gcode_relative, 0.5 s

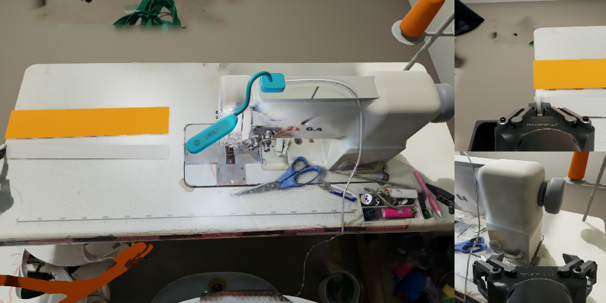R 302 -460 169, 76 30 -57, 37 -93 -1, 102. L 455 541 12, 71 0 -70, 0 -100 0, 9. Camera 99 26 756, 41 -6 -91, -5 -100 5

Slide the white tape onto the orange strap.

T2 G91 G1 X-0.9 Y-0.4 Z7.1 A0.0 B0.5 C0.0 S0.0
